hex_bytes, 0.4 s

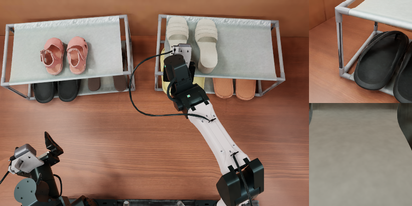R 85 743 370, 5 59 81, 100 0 -6, 56. L -384 715 76, -49 21 85, 87 -1 50, 93. Camera 969, 0 96 28, 100 0 0

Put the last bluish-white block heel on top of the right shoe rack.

7F87FC7FF8168147F83BB800800800800800800000
